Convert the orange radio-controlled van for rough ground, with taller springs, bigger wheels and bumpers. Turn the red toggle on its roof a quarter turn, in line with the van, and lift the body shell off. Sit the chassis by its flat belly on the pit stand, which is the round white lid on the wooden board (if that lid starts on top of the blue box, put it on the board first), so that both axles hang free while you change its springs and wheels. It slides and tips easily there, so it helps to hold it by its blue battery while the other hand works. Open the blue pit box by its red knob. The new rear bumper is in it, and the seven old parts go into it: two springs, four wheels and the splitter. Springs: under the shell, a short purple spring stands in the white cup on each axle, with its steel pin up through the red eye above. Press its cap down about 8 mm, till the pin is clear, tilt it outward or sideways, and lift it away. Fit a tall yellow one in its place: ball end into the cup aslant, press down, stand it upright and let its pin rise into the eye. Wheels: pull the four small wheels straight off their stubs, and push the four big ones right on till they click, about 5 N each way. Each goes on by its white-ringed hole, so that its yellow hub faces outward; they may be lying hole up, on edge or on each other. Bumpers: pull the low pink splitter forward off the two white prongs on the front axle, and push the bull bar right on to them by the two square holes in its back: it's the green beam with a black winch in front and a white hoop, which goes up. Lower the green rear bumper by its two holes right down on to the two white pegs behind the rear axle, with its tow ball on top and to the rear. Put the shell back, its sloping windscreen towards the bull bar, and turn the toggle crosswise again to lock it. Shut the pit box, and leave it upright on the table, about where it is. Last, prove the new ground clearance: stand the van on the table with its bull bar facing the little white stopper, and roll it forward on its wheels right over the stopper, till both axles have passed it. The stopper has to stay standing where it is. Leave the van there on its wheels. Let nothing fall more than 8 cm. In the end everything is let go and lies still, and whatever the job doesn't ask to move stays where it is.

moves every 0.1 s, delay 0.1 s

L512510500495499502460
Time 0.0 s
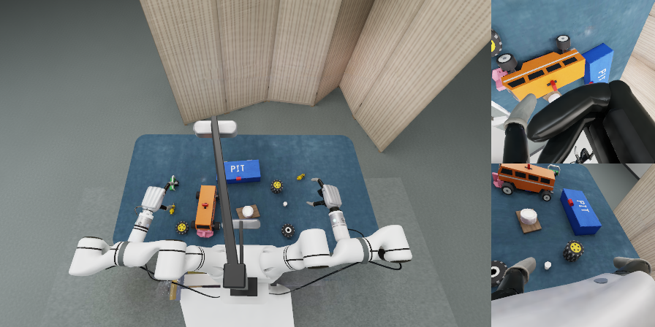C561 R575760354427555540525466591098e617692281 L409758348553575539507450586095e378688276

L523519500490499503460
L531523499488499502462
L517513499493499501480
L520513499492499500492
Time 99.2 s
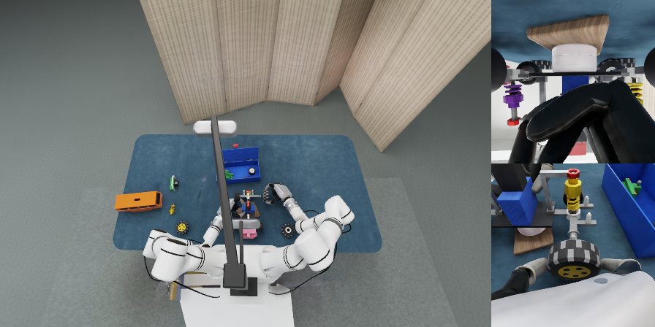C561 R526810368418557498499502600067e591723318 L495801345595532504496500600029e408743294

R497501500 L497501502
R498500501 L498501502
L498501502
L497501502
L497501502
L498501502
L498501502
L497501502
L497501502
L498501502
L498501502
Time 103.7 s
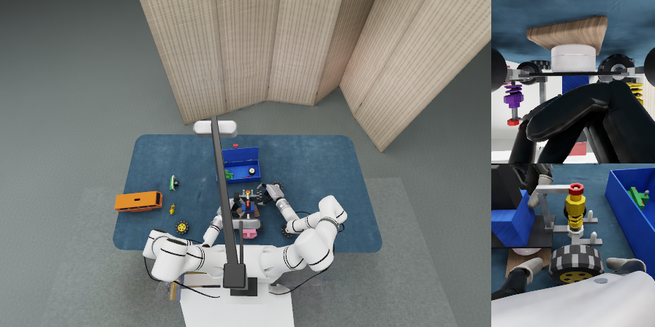C561 R516810367417556497499503600082e587726319 L494801346595532505495500600029e408743294

R503501501
R510499501
R516497500
R520496499
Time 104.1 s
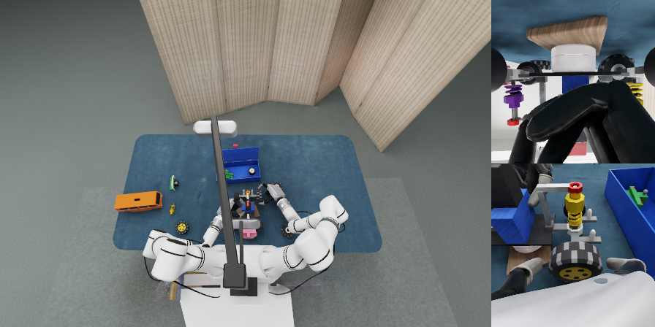C561 R518810368417556498499503600082e588725319 L494801346595532505495500600029e408743294

R518496497
R516494484
R514492472
R511492470
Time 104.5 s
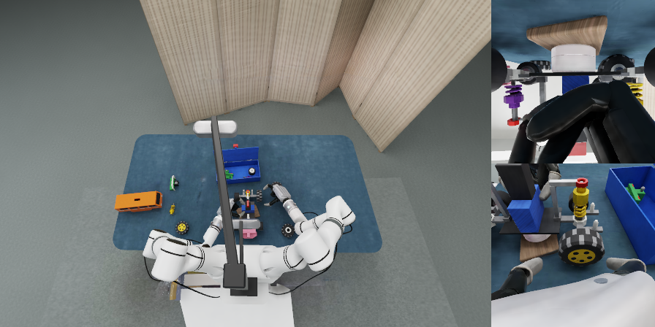C561 R524808365417556498499502600082e592722317 L494801346595532505495500600029e408743294

R510491471501500500481
R510491468501500500481
R509492470500500500490
R507493470
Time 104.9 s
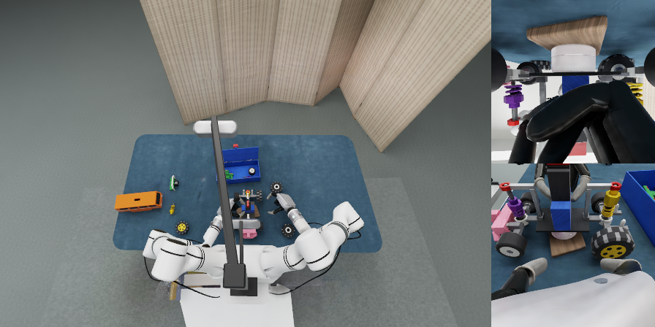C561 R529804352417556498498502600069e598721311 L494801346595532505495500600029e408743294

R506493467
R504495468
R496499470
R488504469
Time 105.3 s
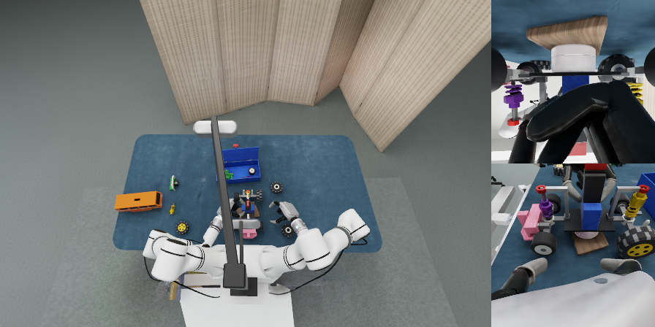C561 R531802338418557498498502600069e602723303 L494801346595532505495500600029e408743294

R485505471
R484507480
R484509488
R484508490
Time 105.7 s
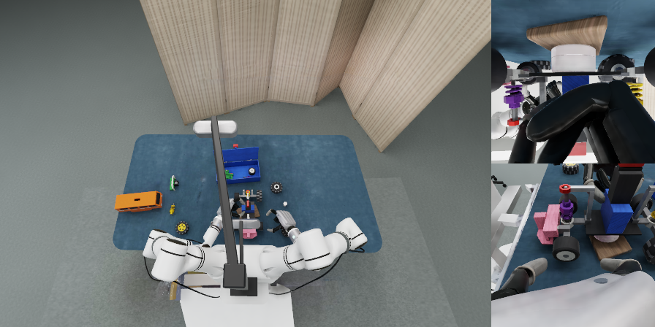C561 R526805328418557498498502600069e601729297 L494801346595532505495500600029e408743294

R488506492
R493504495
R493504498
R493505500
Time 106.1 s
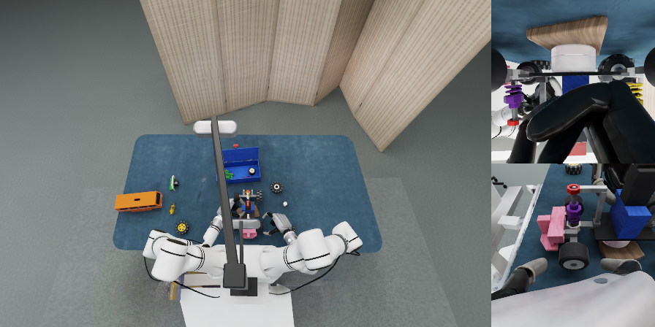C561 R522807325417556497498502600069e598733294 L494801346595532505495500600029e408743294

R493505500
R494505500
R494505499
R493505499
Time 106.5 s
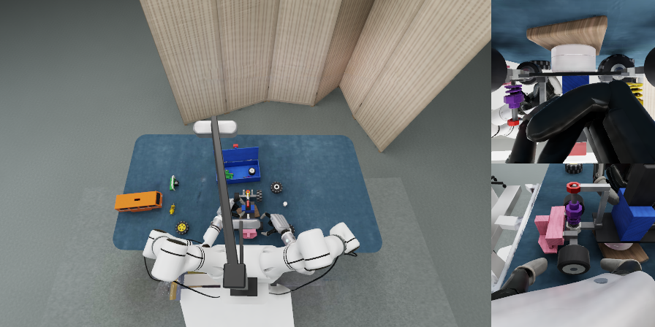C561 R520808325417556498498502600069e596735294 L494801346595532505495500600029e408743294

R495503500
R497501500499500500460
R499501500499500499460
R499500500500500500460
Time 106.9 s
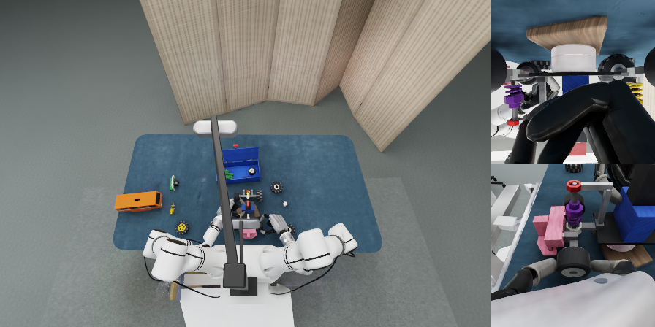C561 R518810325418557497498502600042e595737294 L494801346595532505495500600029e408743294

R500500500500500500463
R500501500500500500463
R500501499500500500463
R499500500
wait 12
R505500500
R509500500
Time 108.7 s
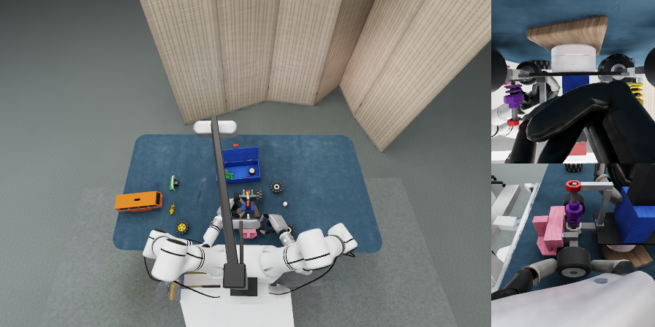C561 R518810325418557497499502600042e595737294 L494801346595532505495500600029e408743294

R513501500
R513501500
R512501500
R511501500
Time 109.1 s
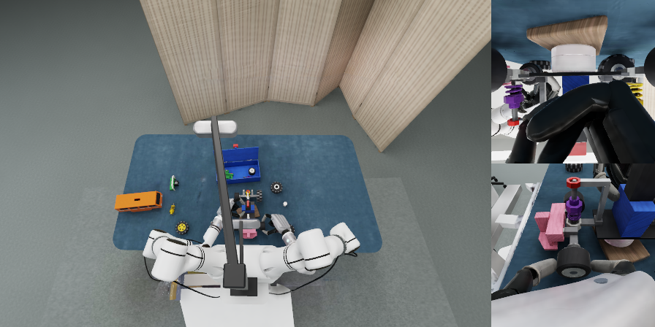C561 R521809325417556497498503600042e597735294 L494801346595532505495500600029e408743294

R510501500
R510501500
R509501500
R506501500
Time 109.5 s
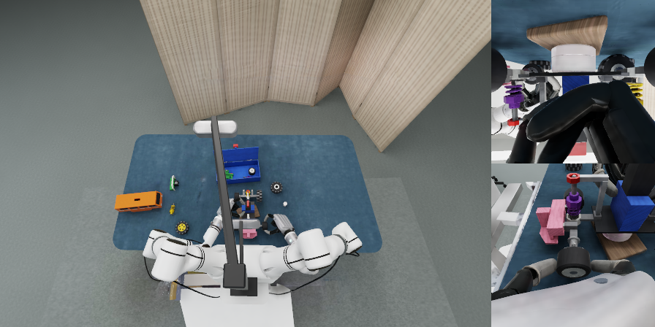C561 R524809326417556497498502600042e598734294 L494801346595532505495500600029e408743294

R503501499
R502501499
R502501500
R502500500
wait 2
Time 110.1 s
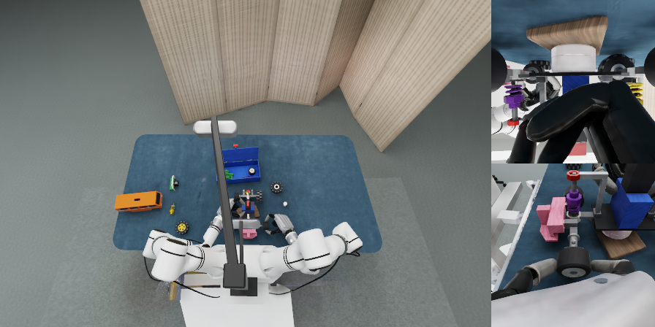C561 R525810325418557497498502600042e599733295 L494801346595532505495500600029e408743294

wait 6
R502485514502496494490
R503469529505492487490
R503461539506491486490
R502464536505491486490
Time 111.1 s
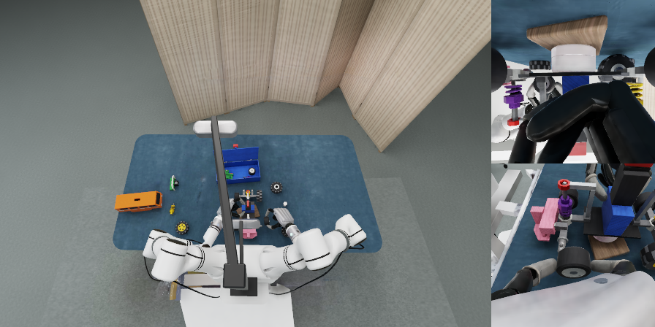C561 R526804331424565495492499600042e601727300 L494801346595532505495500600029e408743294

R500470536506491486490
R496476535506491486490
R493483534505490485490
R490488534505491486490
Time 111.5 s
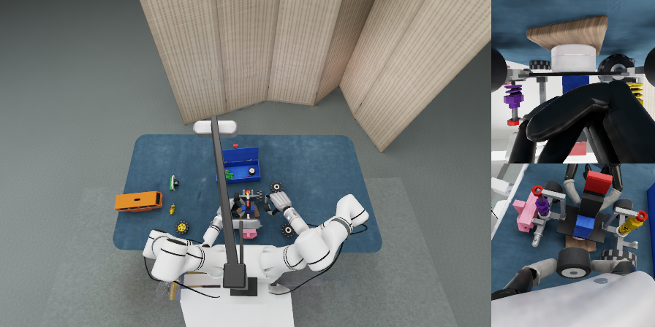C561 R525791347443582492476493597042e599711316 L494801346595532505495500600029e408743294

R493493521503495492490
R491497520503494492490
R488501527505492487490
R490498523504494491490
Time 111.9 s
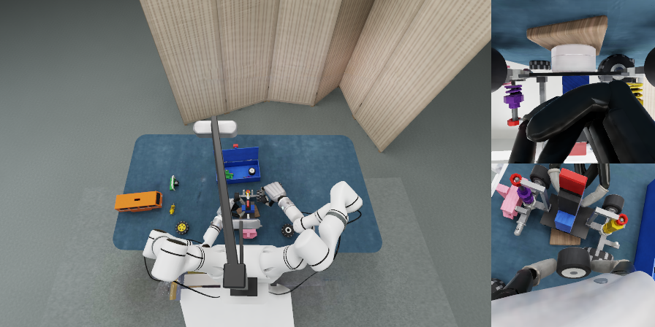C561 R522789358458591492464492593042e592704326 L494801346595532505495500600029e408743294

R488502520503494492490
R486505527505492488490
R487501522504494492490
R487503519503494491490
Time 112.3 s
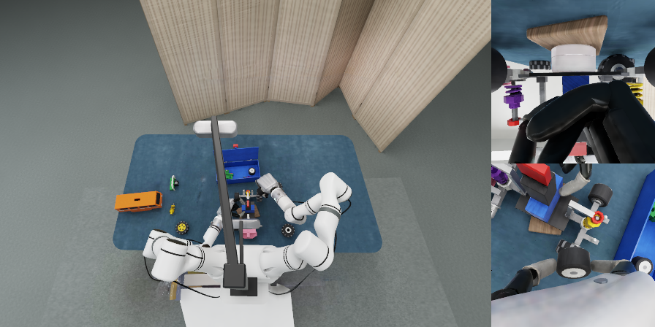C561 R518789368472596495455492589042e582699333 L494801346595532505495500600029e408743294

R486505526504492487490
R486502521503494492490
R487504520503494491490
R485506526505492487490
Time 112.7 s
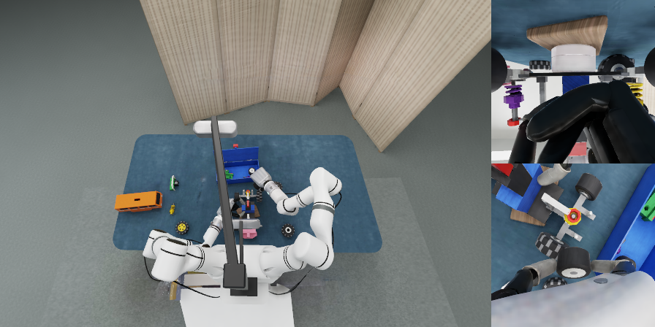C561 R513791377487599498446494584042e572695337 L494801346595532505495500600029e408743294

R486503520504494492490
R488505519503495491490
R486507525504492487490
R486503519503494492490
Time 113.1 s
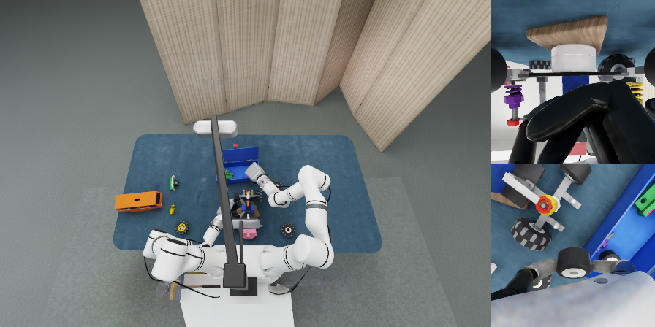C561 R508792387502600504437498578042e562694340 L494801346595532505495500600029e408743294

R488505519503494491490
R486507526504492487490
R486504519503494491490
R488505518503494491490
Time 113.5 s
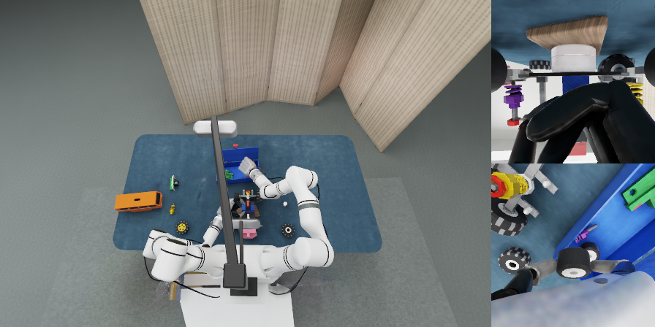C561 R503793396515598511431503572042e552693341 L494801346595532505495500600029e408743294

R486507525504492487490
R487504519503494491490
R487507517503494492490
R486511524504492488490
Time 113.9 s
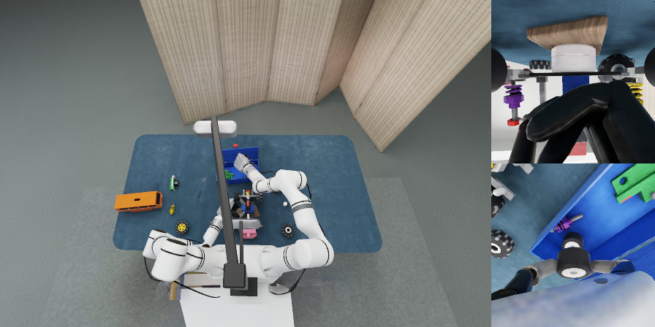C561 R498794406528594519425510566042e541695339 L494801346595532505495500600029e408743294

R486508518503494491490
R492517506501497496490
R497524502
R498520499499499498490
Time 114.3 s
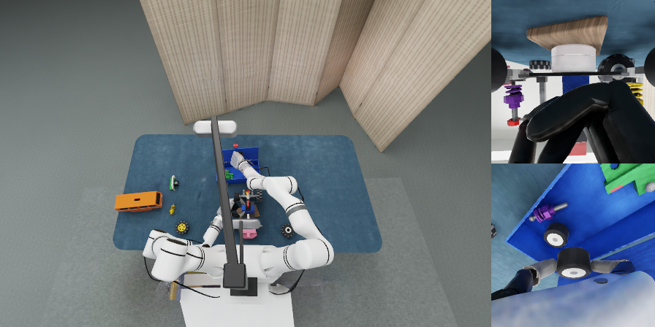C561 R495799413536590525422514561042e534702337 L494801346595532505495500600029e408743294

R498516498
R498514499
R499516497
R498513497
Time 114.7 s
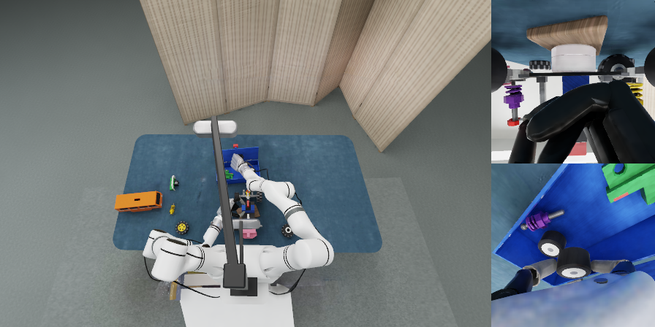C561 R495805413538589525422516561042e533710335 L494801346595532505495500600029e408743294

R498509498
R498509498
R499509498
R499509498
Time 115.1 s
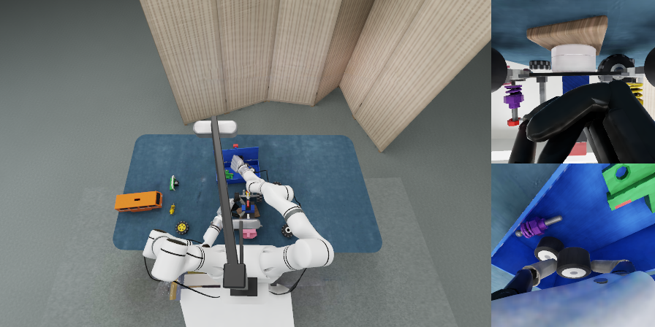C561 R495809413538589525422516561042e533714333 L494801346595532505495500600029e408743294

R498509498
R498506498500500500517
R498504497500500500517
R499501499500500500515
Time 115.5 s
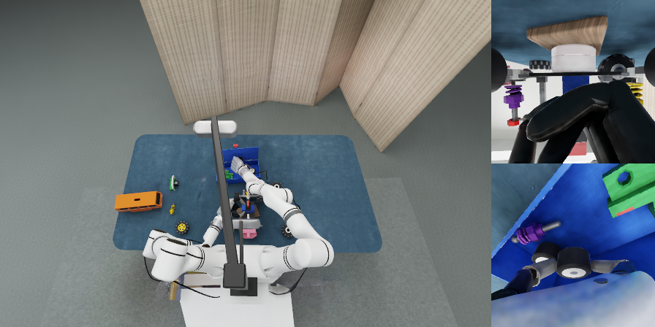C561 R494811413538589525422516561043e532717332 L494801346595532505495500600029e408743294

R499501499500500500505
R500501499
hold
hold
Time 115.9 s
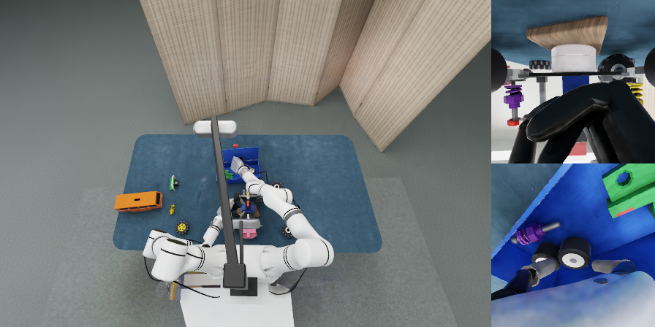C561 R494811413537589525422516561046e533716332 L494801346595532505495500600029e408743294

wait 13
R501477499500500501500
R502455498
R516457499499504507500
R529476493496507511500
R527492488495506509500
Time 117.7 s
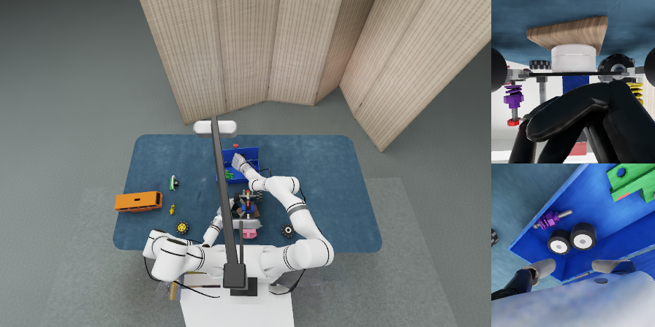C561 R498800409532592521423513562046e539702338 L494801346595532505495500600029e408743294

R525491490496506510539
R528492487495507512539
R526493490496506509519
R525493490496506509505
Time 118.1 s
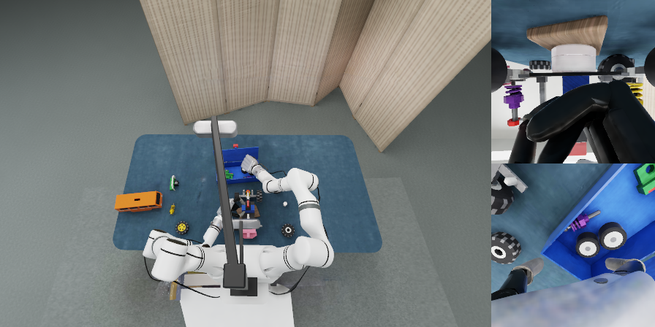C561 R509798403520597511427507568081e555697340 L494801346595532505495500600029e408743294

R528493485495507512500
R524495491497505509500
R521496493497505509500
R522498488494508513500
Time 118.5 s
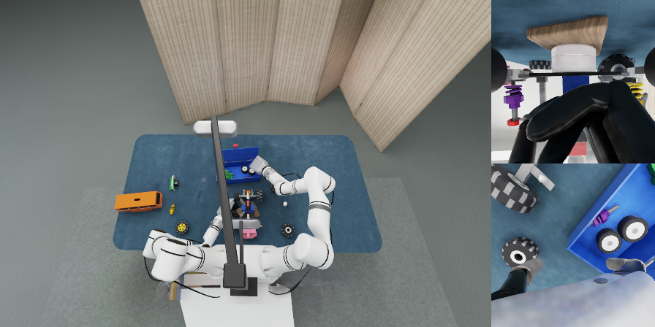C561 R518797398506600503432502574081e570697338 L494801346595532505495500600029e408743294

R527502487493509514500
R524503490493508514500
R521505491493508514500
R521506493494509514500
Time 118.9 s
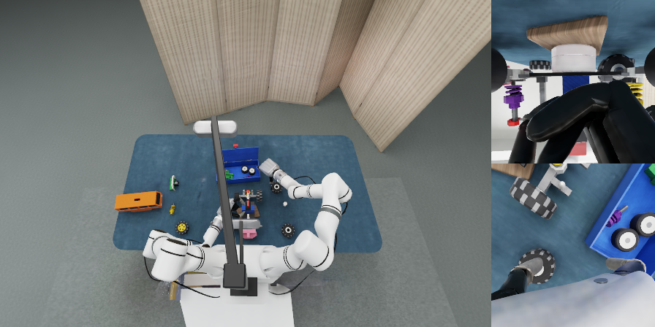C561 R526798392484598492442497582081e585701331 L494801346595532505495500600029e408743294

R519507492494508514500
R517509491493508513500
R517510492493508513500
R516511493493508514500
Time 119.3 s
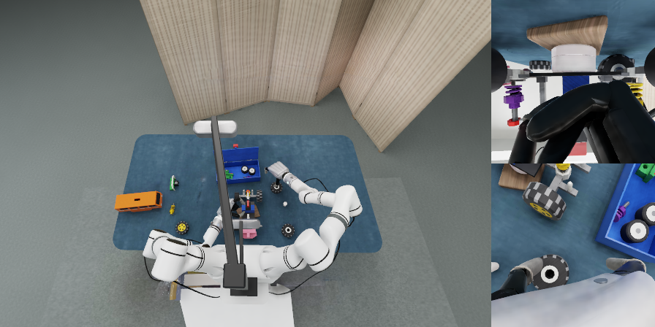C561 R533800389464592487453495588081e595708322 L494801346595532505495500600029e408743294

R516513493494507512500
R514512494495507512500
R509508496497504506500
R508508497497503505500
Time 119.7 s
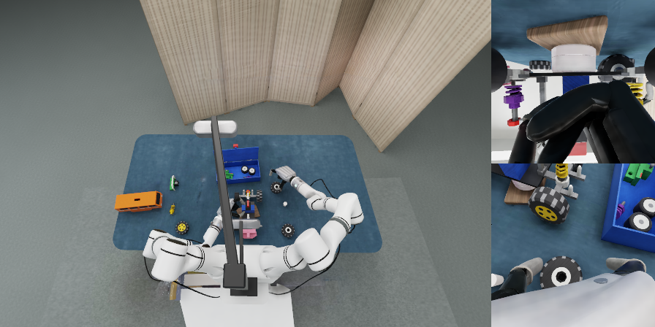C561 R538804386442580483467496594081e598714316 L494801346595532505495500600029e408743294

R507506497496505509500
R510509496497504507500
R505505498498502504500
R504505498498502503500
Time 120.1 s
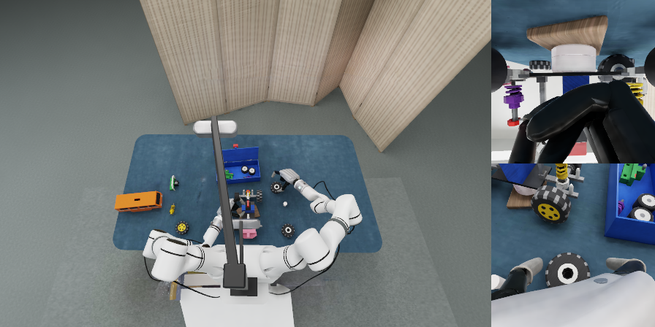C561 R541807385433572483472498596082e597717316 L494801346595532504495500600029e408743294

R504504498497503505500
R506506497497504506500
R507506498498504506500
R505506498498503504500
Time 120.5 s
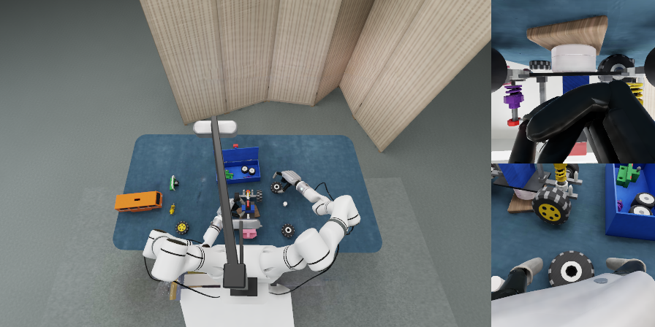C561 R542808384427566483477499597082e596719316 L494801346595532504495500600029e408743294

R503503499
hold
hold
hold
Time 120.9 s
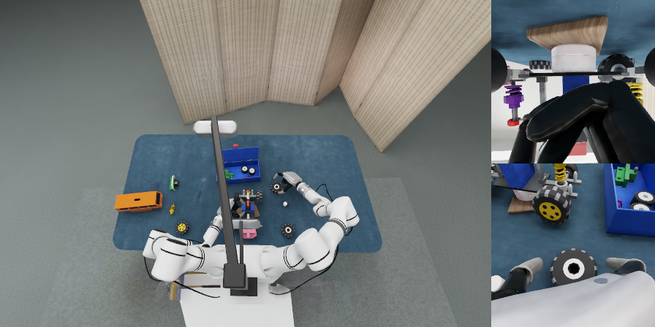C561 R543809384425564484479500598082e595720315 L494801346595532504495500600029e408743294

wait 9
R500506500
R500510500
R497511498
R496509498
R497508499
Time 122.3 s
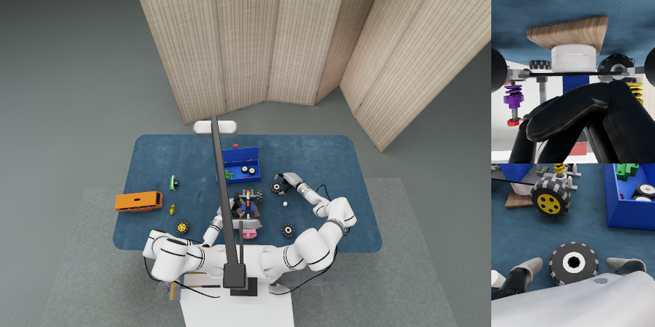C561 R544813384425564484480500598082e593723315 L494801346595532504495500600029e408743294

R497508499
R496508499
R496507499
R496504499500499501460
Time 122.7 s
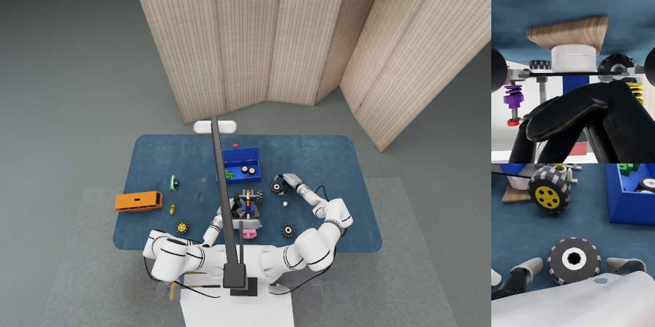C561 R544816384425564484480500598082e591726315 L494801346595532504495500600029e408743294

R497502499500499501460
R497501499500499500460
R497501499499500500460
R498501499499500500460
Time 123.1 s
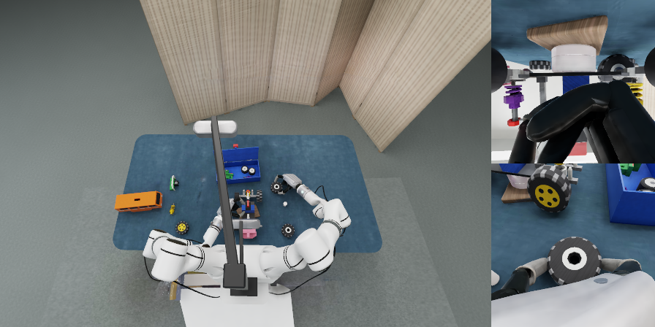C561 R544816384425564484479500598067e590727315 L494801346595532504495500600029e408743294

hold
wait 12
R501491499
R502481498500500498490
R517476497501500491490
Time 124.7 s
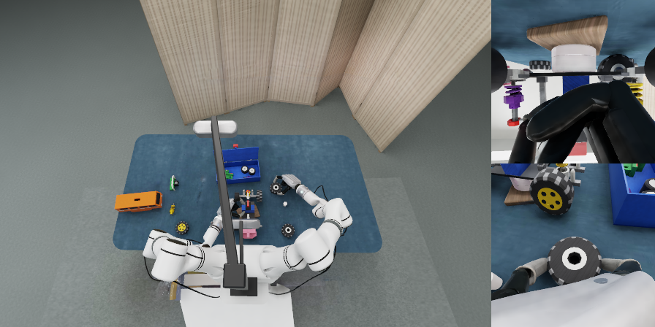C561 R543815382426565482478502597067e592724315 L494801346595532504495500600029e408743294

R529476496501501486490
R523484498500502491490
R519486497500502491490
R524487493501500485490
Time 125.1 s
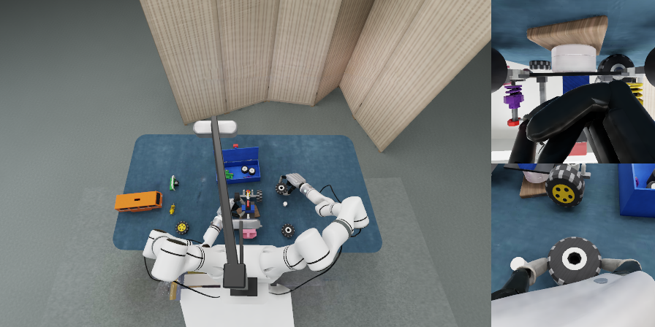C561 R551809379439577481477506597067e602712312 L494801346595532504495500600029e408743294

R524485492500502484490
R521488492500502484490
R516491491500503485490
R518493492501503483490
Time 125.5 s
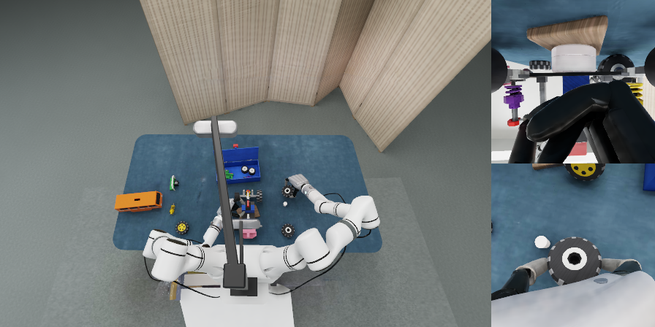C561 R559806374461590480476511596067e605703311 L494801346595532504495500600029e408743294

R517494492501503482490
R516495492501503482490
R515497492501502482490
R514498491501501481490
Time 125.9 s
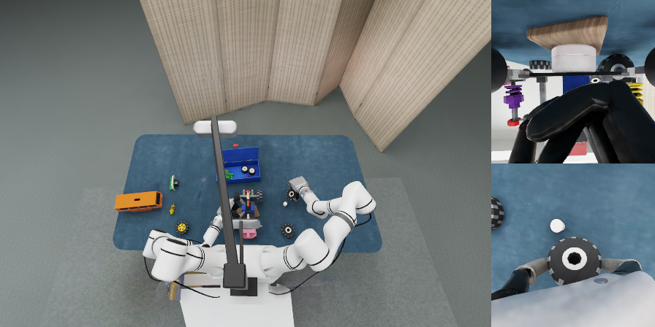C561 R563805369482596480479516597067e600695320 L494801346595532504495500600029e408743294

R511499490501501481490
R510499489501501482490
R510500489501501482490
R510500489501501481490
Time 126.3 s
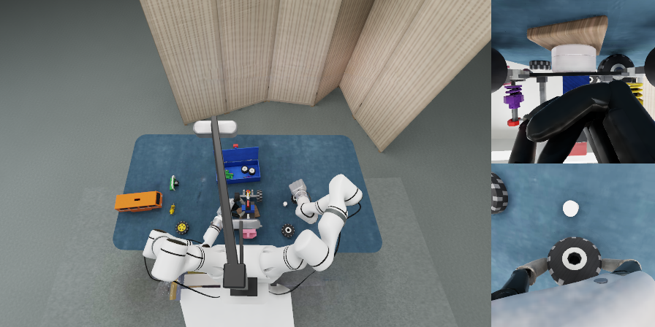C561 R569805363513597481484521596067e589697329 L494801346595532504495500600029e408743294

R509500488501501481490
R509501488500501481490
R510501487500500481490
R510500489501500481490
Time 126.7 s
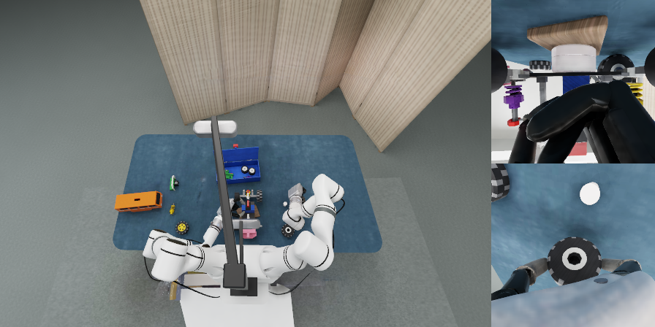C561 R572806358539590481489525596067e576706334 L494801346595532504495500600029e408743294

R510501488501500480490
R509502489501501482490
R506502493501501488490
R504503498502501494490
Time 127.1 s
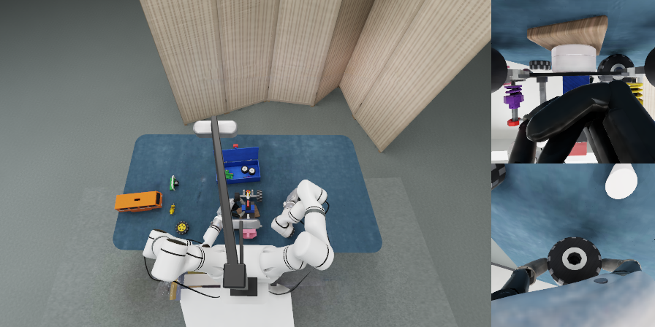C561 R575807353560578481495527596067e565717334 L494801346595532504495500600029e408743294

R504504500502501497490
R504505500501501497490
R504505501501500497490
R504504500
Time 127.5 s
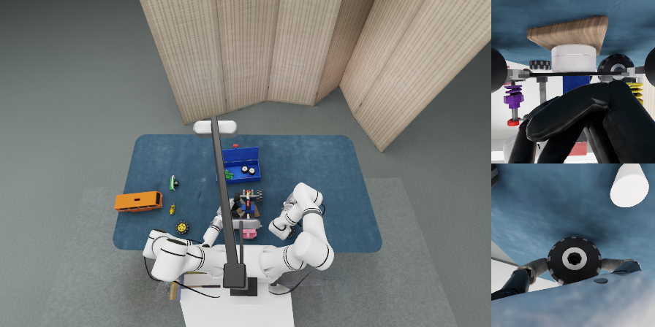C561 R576810352563576482496527596067e563721333 L494801346595532504495500600029e408743294

R503503501
R502503502
R502503501
R501503500
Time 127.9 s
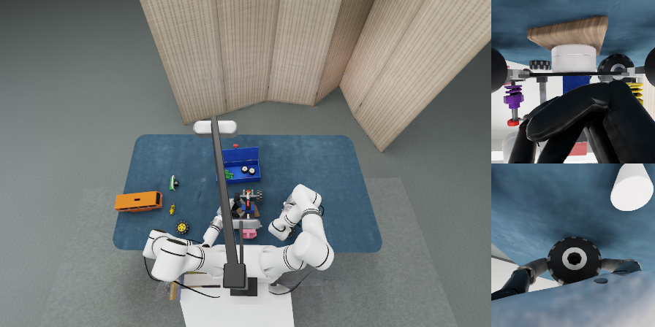C561 R576811352565574483496526597067e562722332 L494801346595532504495500600029e408743294

R501503500500501500527
R501503499500501500527
R501503499500501501521
R502498501501501499506
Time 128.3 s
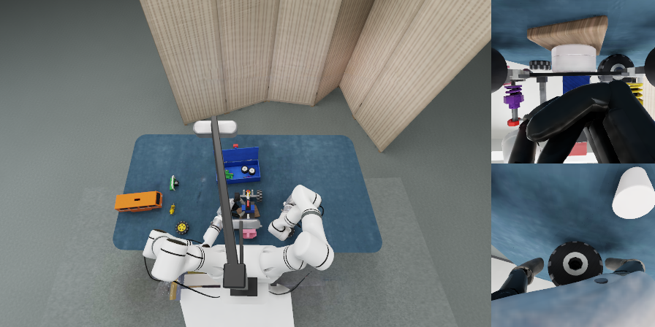C561 R576812352564575482495527596080e562723332 L494801346595532504495500600029e408743294

R502497502
R502498502
hold
hold
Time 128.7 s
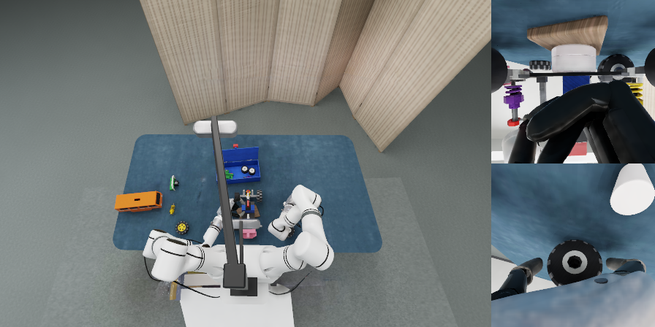C561 R576812352565574483496526596081e562722332 L494801346595532504495500600029e408743294

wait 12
R501492500501501508500
R501484500501502516500
R504484502502503518500
R504490502502502518500
